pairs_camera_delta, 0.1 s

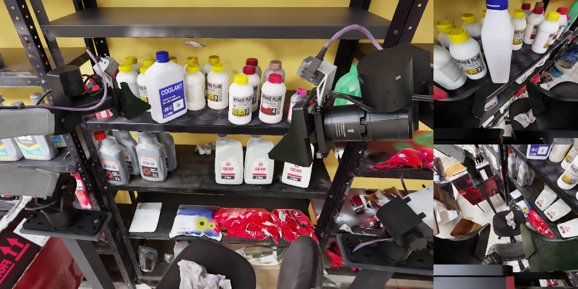R 122 -1 487, -78 1 62, 56 -43 71, 63. L -234 -131 782, 70 -38 60, 71 39 -58, 79. Camera 460, -1 -81 -59

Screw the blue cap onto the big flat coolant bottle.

done
